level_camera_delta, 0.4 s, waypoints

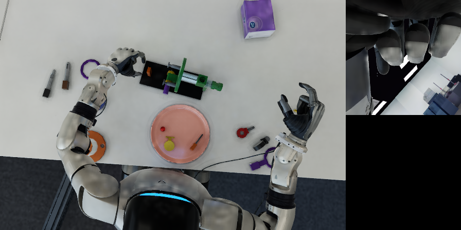R 286 631 133, -45 21 87, -69 53 -49, 38, tips -14 -72 126, -14 -123 125, -1 -82 78, 13 -84 74, 29 -88 66. L -102 838 256, 69 70 -17, 24 0 97, 32, tips 20 67 134, 18 112 133, 20 80 83, 32 82 74, 44 86 63. Camera 899, 0 99 12, 100 0 0

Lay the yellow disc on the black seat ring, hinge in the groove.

R500500500500500500502t500500500i500500500r500500500 L505497501501502501498t500501500i500499500m500500500
